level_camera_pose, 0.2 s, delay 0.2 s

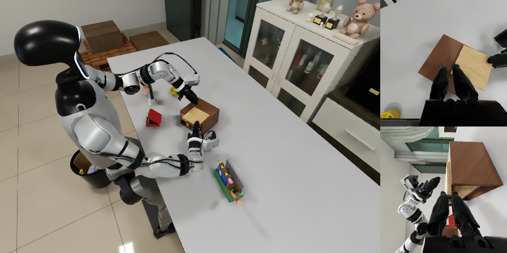R 29 630 577, 10 0 100, 0 100 0, 7. L 27 597 689, 68 71 -18, -20 -6 -98, 9. Camera 719, 0 74 67, 100 0 0
R507657394510500600500600500007 L507649422568571482480494402009

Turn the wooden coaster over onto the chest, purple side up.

R506646394518502598534593491000 L483638430571555457464476410028
